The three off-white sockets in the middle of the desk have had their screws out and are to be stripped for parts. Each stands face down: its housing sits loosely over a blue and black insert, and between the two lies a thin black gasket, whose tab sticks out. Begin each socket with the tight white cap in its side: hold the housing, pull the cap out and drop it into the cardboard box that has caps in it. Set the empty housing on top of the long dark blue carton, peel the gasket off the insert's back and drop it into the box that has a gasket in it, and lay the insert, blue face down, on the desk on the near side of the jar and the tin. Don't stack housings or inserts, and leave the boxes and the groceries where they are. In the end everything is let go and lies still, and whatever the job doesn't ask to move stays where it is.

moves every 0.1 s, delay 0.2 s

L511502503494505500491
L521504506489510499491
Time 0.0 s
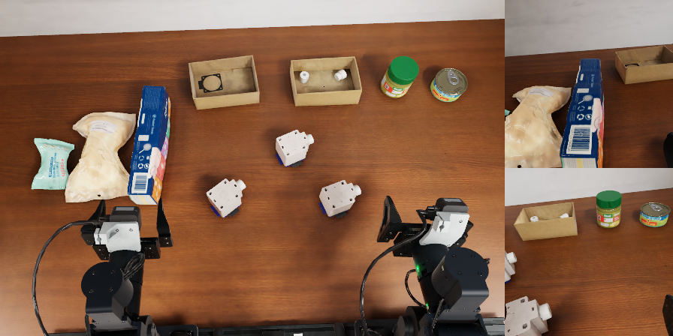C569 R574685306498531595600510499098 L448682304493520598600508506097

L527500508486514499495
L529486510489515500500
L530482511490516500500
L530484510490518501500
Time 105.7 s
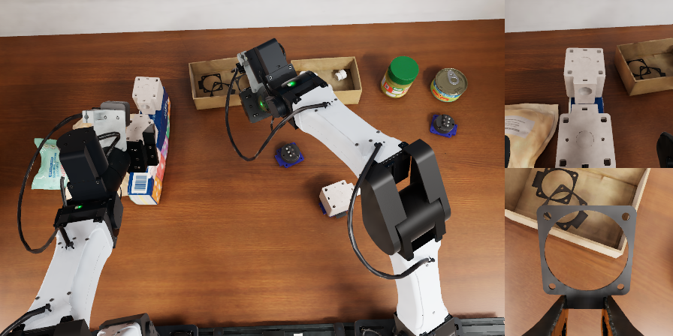C569 R498700370469581549588505548022 L442681342504549587600499496089

R471499531510502506490
R473499528509502505490
R478505521507502504490
R483507516506502504490
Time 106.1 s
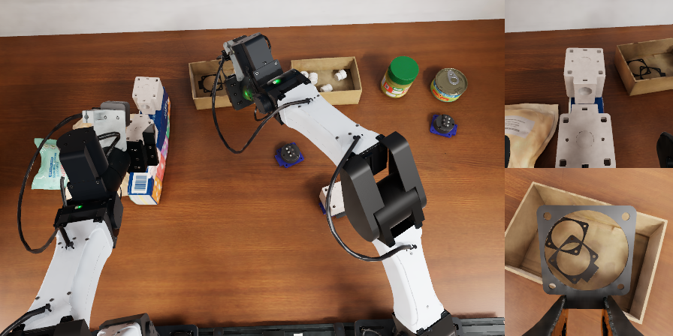C569 R489702380464574557587505548022 L442681342504549587600499496089

R487508512505503503490
R490507509504503503490
R491502507503502502490
R493501505502502502490
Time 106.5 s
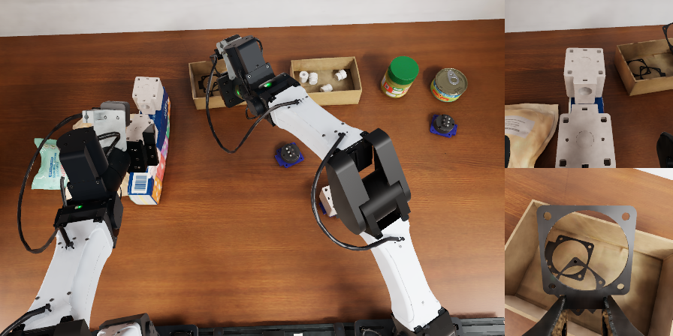C569 R486707384462570561587506548022 L442681342504549587600499496089

R493501504502502502490
R494502503502502502490
R495505502
R495507501
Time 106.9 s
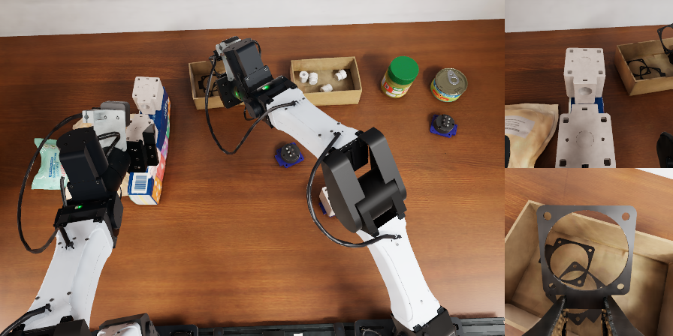C569 R485708385461569562587506548022 L442681342504549587600499496089

R496509500
R497508499
R497505498
R497503499
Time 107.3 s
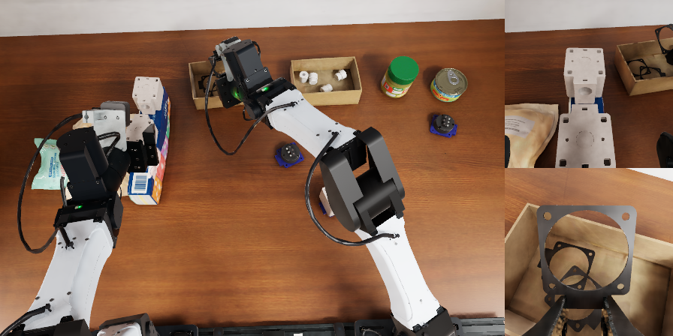C569 R484710386461568562587506548022 L442681342504549587600499496089

R497503498
R497503498
R497504498
R499504498
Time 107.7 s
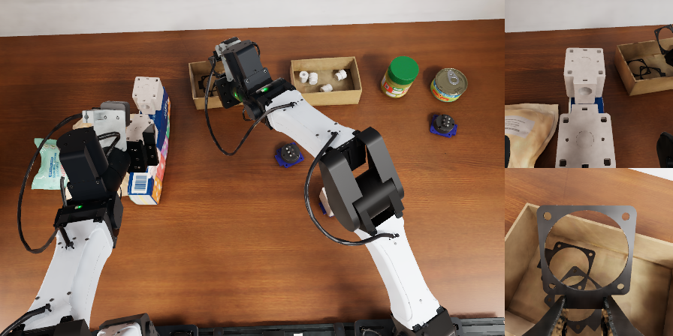C569 R484709386461567563588506548022 L442681342504549587600499496089

R500503499
R501502500
R501502500
R501502500
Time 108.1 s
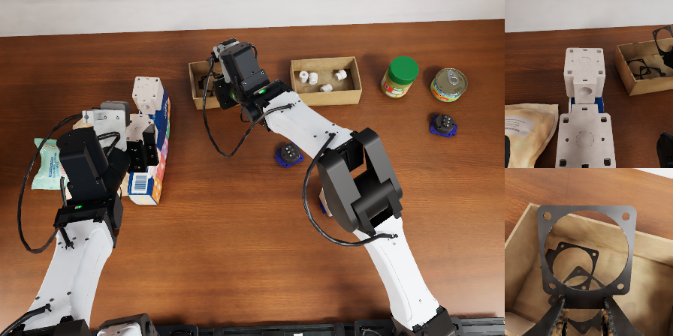C569 R483710385461567563588507547022 L442681342504549587600499496089

hold
hold
hold
R500501500500500500520
R501501500500500500520
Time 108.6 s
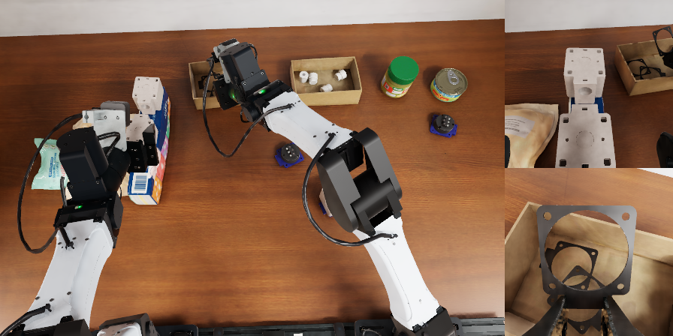C569 R483710385462568563588506547022 L442681342504549587600499496089

R501501500500500500513
hold
hold
hold
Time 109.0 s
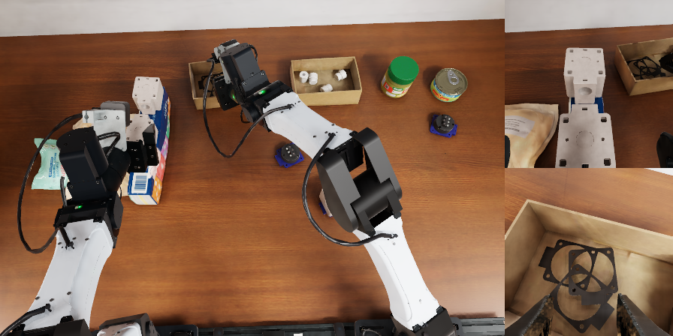C569 R484711385462568563588506547040 L442681342504549587600499496089

R497486505503500501500
R494473510506500503500
R502465501503501502500
R509458492500501500500
R519457481497502498500
R524450476497503498500
R524448477498504499500
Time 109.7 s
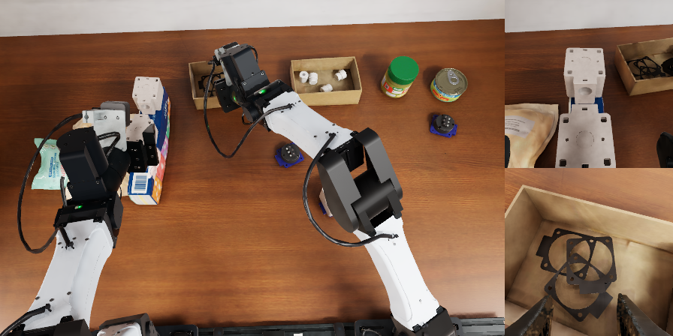C569 R486712381465573558588505546040 L442681342504549587600499496089

R526456476497504498534
R528466473495504497534
R529472472494504497516
R530472472494505497500
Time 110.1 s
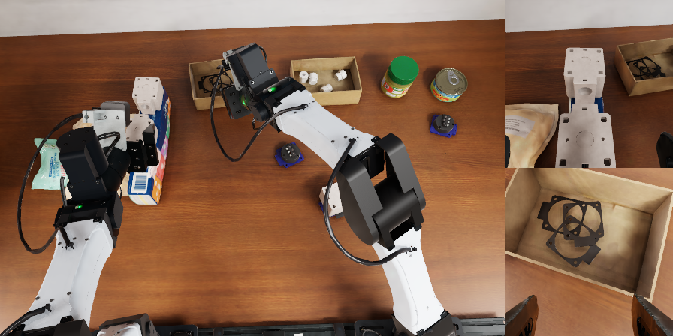C569 R494706371471581551590504544074 L442681342504549587600499496089

R532471473493506497500
R532470474494506497500
R531471475494506498500
R531473473494505498500
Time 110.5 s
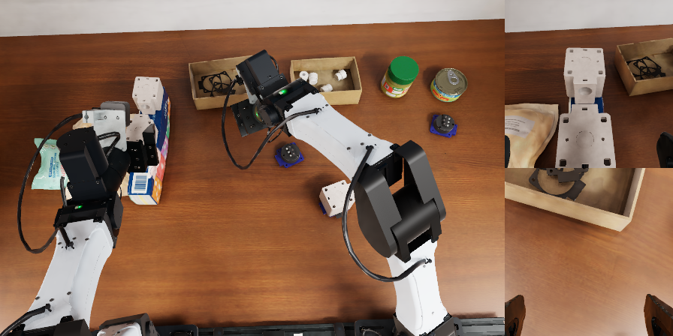C569 R504705359480589540592502540074 L442681342504549587600499496089

R530474473494505498500
R530480473494505498500
R528485474494505498500
R526489475494504499500
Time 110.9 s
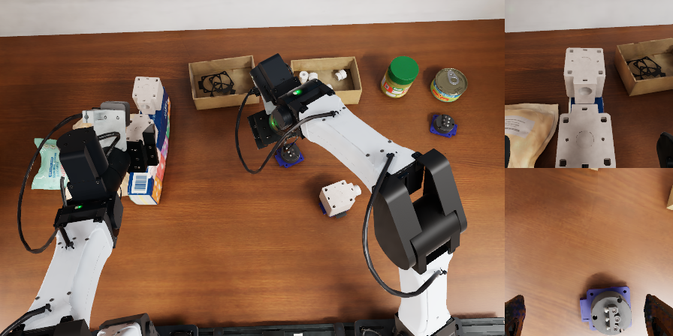C569 R514704349488595530593500536074 L442681342504549587600499496089

R519495483496503500500
R513498490498503501500
R508499494499502501500
R505498497500502502500
